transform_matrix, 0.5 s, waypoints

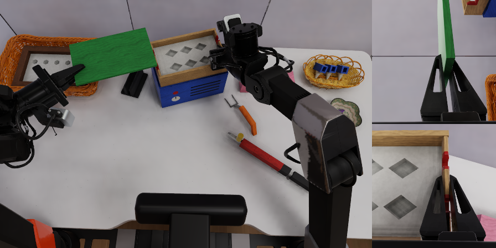R 525 -79 146, 81 27 -52, 32 -95 1, 7. L 385 256 215, 68 -74 1, 0 -1 -100, 6. Camera 18 8 744, 41 0 -91, 4 -100 2
right matrix: 0.497 0.315 0.809 0.525 0.170 -0.949 0.265 -0.079 0.851 0.006 -0.525 0.146; gripper: 0.007
left matrix: -0.735 0.002 0.678 0.385 -0.678 -0.010 -0.735 0.256 0.006 -1.000 0.009 0.215; gripper: 0.006

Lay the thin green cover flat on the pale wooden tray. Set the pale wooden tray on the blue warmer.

right matrix: 0.502 0.317 0.804 0.524 0.166 -0.949 0.269 -0.079 0.848 -0.002 -0.529 0.144; gripper: 0.024
left matrix: -0.736 0.001 0.677 0.385 -0.677 -0.011 -0.736 0.256 0.006 -1.000 0.009 0.215; gripper: 0.000
